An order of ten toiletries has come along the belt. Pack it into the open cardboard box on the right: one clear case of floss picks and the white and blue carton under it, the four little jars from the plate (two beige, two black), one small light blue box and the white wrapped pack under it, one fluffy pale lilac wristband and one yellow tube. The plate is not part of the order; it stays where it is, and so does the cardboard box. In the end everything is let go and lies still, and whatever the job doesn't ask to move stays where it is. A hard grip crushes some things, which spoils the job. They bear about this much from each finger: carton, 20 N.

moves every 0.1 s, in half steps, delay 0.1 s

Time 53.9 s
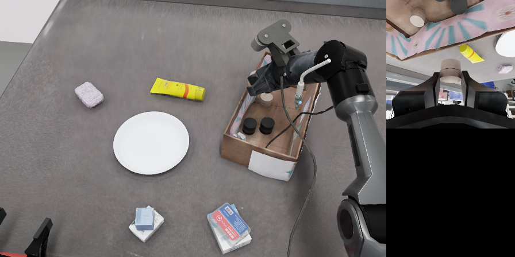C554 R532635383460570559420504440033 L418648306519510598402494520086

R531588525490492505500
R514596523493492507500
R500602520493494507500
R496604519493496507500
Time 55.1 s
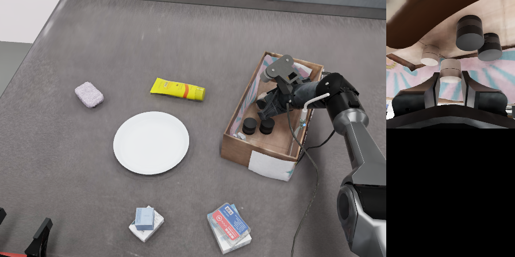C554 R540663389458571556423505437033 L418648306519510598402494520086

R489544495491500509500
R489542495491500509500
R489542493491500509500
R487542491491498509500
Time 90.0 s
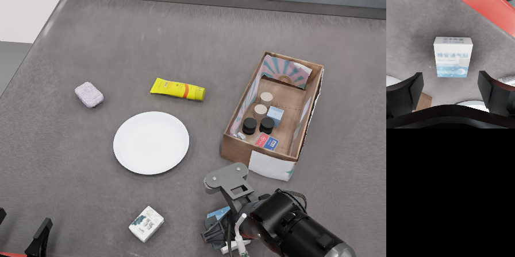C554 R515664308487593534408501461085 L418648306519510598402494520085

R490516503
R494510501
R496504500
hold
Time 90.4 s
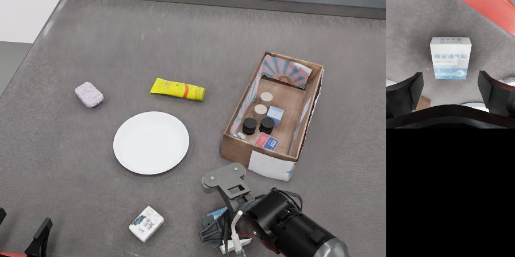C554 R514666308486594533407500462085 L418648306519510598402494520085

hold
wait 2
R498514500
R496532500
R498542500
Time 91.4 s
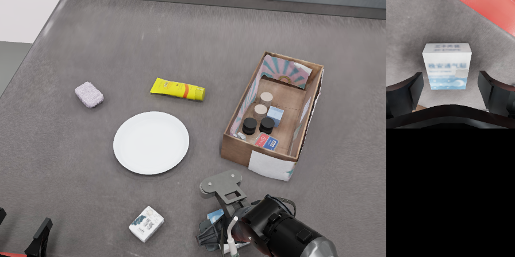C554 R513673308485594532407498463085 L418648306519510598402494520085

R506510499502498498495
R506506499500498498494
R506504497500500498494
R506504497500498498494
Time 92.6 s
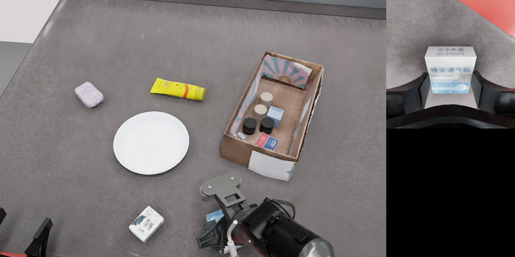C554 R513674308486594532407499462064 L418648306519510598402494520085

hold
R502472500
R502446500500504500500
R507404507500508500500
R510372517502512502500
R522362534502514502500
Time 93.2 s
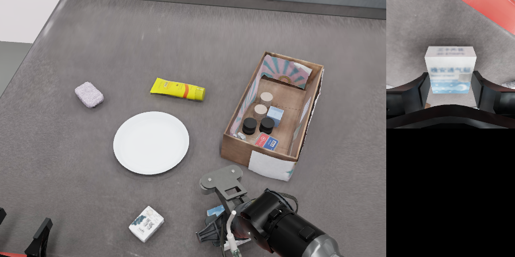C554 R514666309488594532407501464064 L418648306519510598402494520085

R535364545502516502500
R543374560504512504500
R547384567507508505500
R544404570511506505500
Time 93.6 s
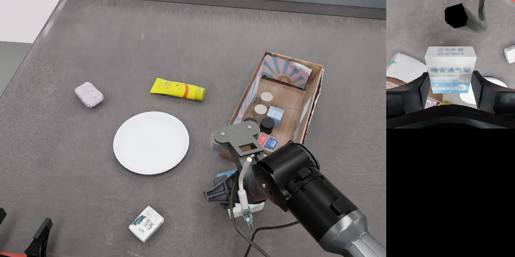C554 R518644319490593536404500472064 L418648306519510598402494520085

R537420566515504506500
R522450540511502507500
R508472519507500505500
R498486504
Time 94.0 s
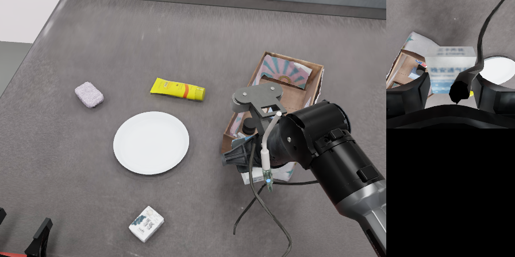C554 R524634329489590541403500475064 L418648306519510598402494520085

R496488502
R496486502
R496486502
R496488502
R498492500
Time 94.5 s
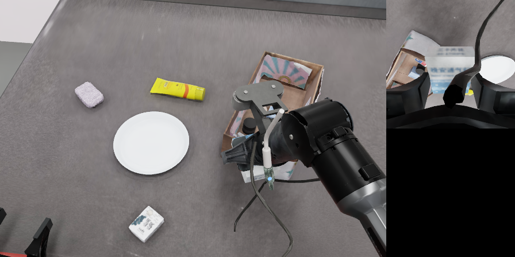C554 R524633329488590542403499475064 L418648306519510598402494520085

R500494500
R500496500
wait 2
R510488519504510502500
R520478538506520503500
R530472555509528505500
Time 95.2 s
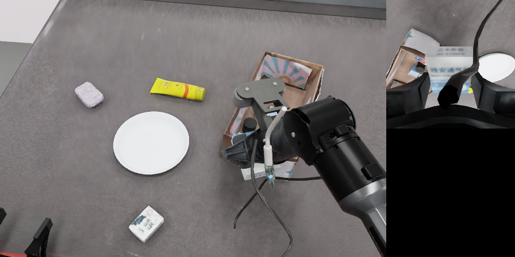C554 R524631331488589543403498476064 L418648306519510598402494520085

R537476564509530505500
R542482570508530503500
R542484572508530503500
R542490574508530503500
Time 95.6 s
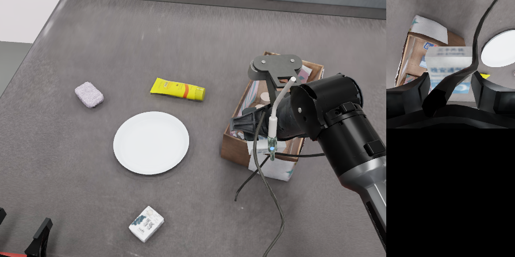C554 R529627341492587549400495492064 L418648306519510598402494520085

R542496574506532503500
R540514570504536504500
R537526564501538506500
R529546549496542504500
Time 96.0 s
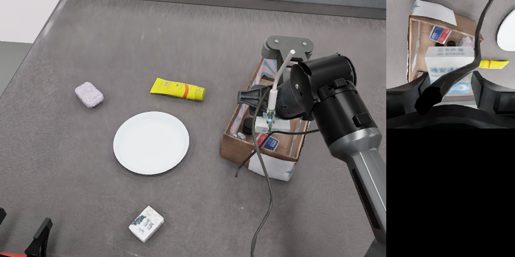C554 R535628353499586551401493509064 L418648306519510598402494520085

R524556538494542505500
R517562524492542503500
R510562517492538503500
R507562511494534501500
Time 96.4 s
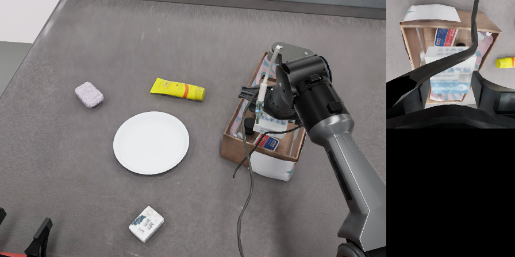C554 R538640359508589544406492533064 L418648306519510598402494520085

R505560508494530501500
R504538504498520498500
R504534502496514496500
R506532501495512494500
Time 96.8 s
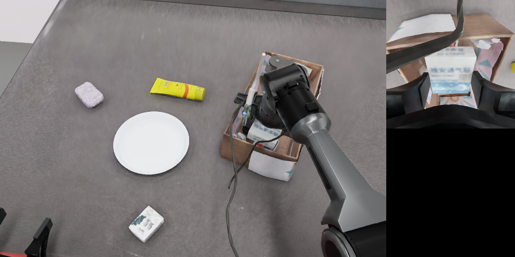C554 R538651360512592537412493547064 L418648306519510598402494520085

R506532499495510494500
R506520499497508494500
R506514499499506494500
R508510497501504494500
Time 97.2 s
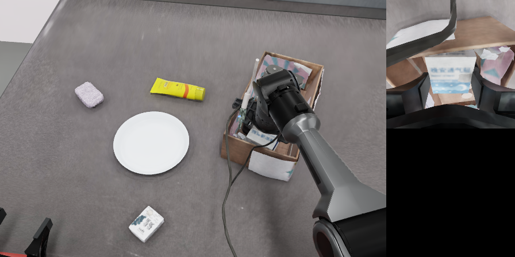C554 R538658360515593532415495552064 L418648306519510598402494520085

R508508497
R508506497501500494500
R506506497499500494500
R506508497499500494500
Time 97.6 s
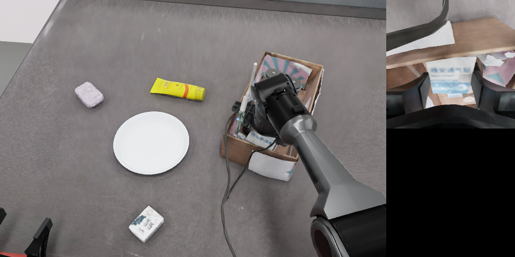C554 R538661360515594531416496554064 L418648306519510598402494520085

R508508497
R506502495499502494500
R508496495501502494511
R507492493501502494511
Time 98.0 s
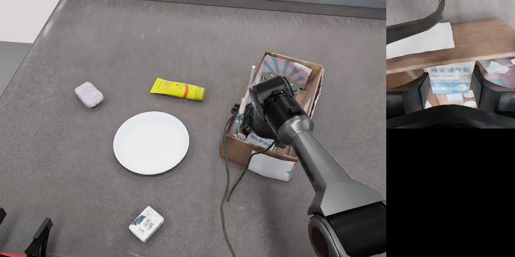C554 R538664361516594530416497554066 L418648306519510598402494520085

R507488493501500494506
R507488493
R507488493
R507490493
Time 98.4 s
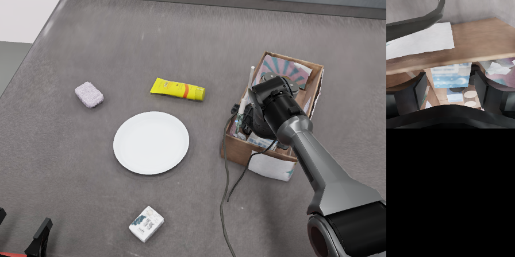C554 R538664361516594530416497554074 L418648306519510598402494520085

R505490493
R504490496
R502492496
R502496496
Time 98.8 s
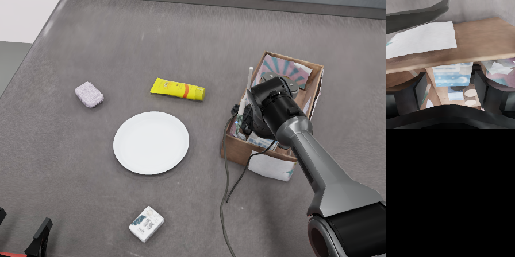C554 R539663360518593531416498554074 L418648306519510598402494520085

hold
hold
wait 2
R496476496504498502500
R491450493508496501500
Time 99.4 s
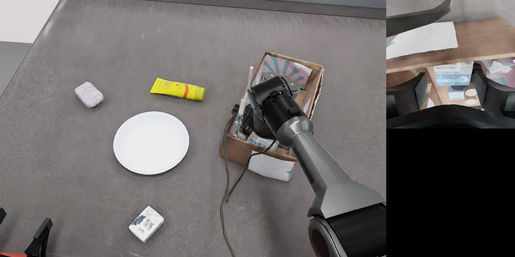C554 R539662360518593531416498554074 L418648306519510598402494520085

R478416486516492502500
R468392479523490504500
R451400475523488504500
R443420470521490504500
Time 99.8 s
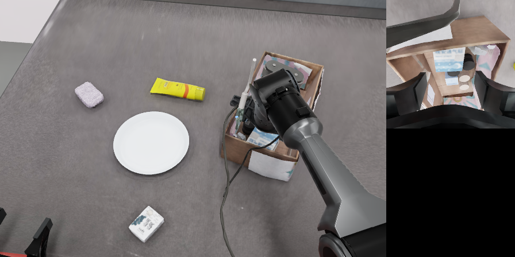C554 R535649357515590540414492551074 L418648306519510598402494520085

R436454467514492503500
R432476465508494503500
R430496467504494504500
R430506467502496502500
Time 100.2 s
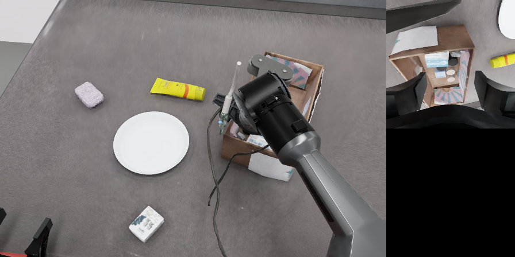C554 R524639351511587547412487546074 L418648306519510598402494520085

R430516467502496502500
R432522467
R434528467500496500500
R432532469
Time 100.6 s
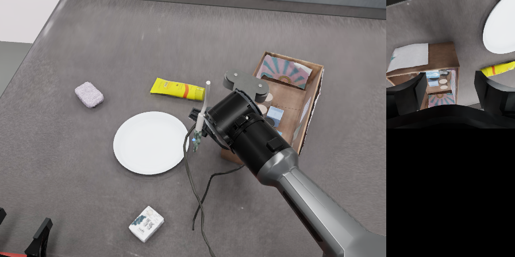C554 R513641343510588547411486544074 L418648306519510598402494520085

R434534469500496500500
R434536469
R435540471498496500500
R435542471498496498500
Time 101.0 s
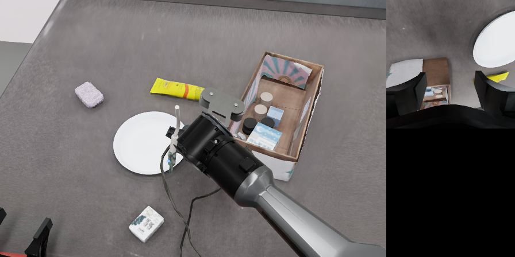C554 R503645335509588547411486543074 L418648306519510598402494520085

R434548469498494496500
R436554467497492494500
R438556464497492492500
R438556466499492492500
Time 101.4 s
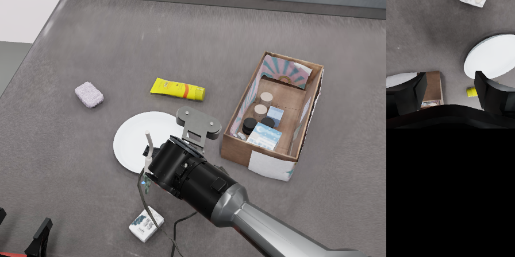C554 R493650328508589546409487540074 L418648306519510598402494520085

R438556468499494494500
R438558468499496494500
R443556470499496494500
R451550475499498494500
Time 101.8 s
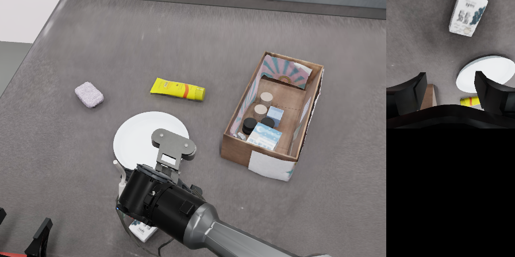C554 R483656321508589545408489538074 L418648306519510598402494520085

R458542482
R473528495
R478524498
R478522498
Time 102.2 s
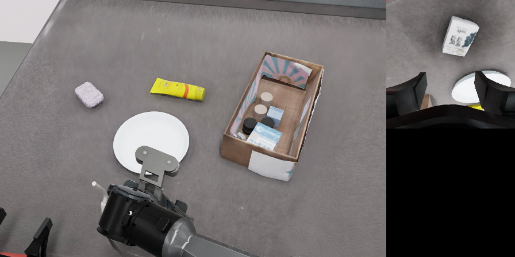C554 R477661316509589545408490537074 L418648306519510598402494520085

R480522498
R479522496
R482520498
R484518500
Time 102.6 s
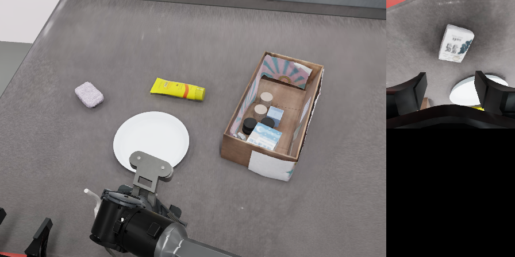C554 R474663315509589545408490537074 L418648306519510598402494520085

R486518499
R488518499
R492516503
R496514504
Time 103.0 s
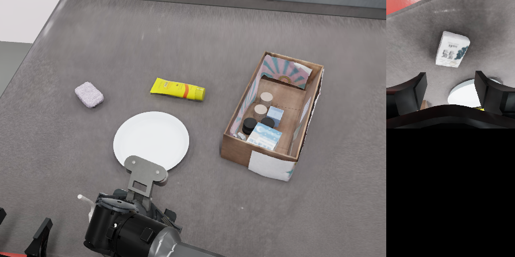C554 R472665313508589545408490537074 L418648306519510598402494520085

R499510508
R499510508
R499510508
R499510508
R499508506
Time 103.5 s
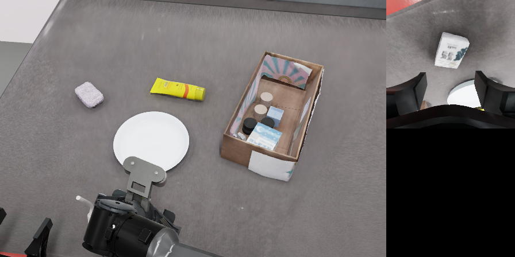C554 R472665314509589545408490537074 L418648306519510598402494520085

R500506502
hold
hold
hold
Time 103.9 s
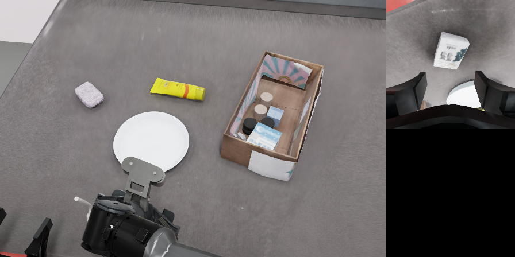C554 R472666314510588546407491537074 L418648306519510598402494520085

R502516498498498496500
R502534498493498491500
R502542498491498489500
R502544498491498489500
R502534496493498495500
R502524496494500497500
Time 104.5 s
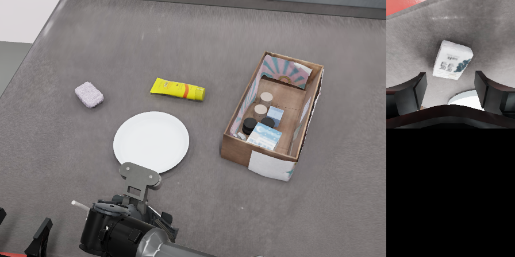C554 R471673314514589543407497535074 L418648306519510598402494520085

R502514498496500498495
R504510496496500500495
R502504498498500500491
R502502498498500500491
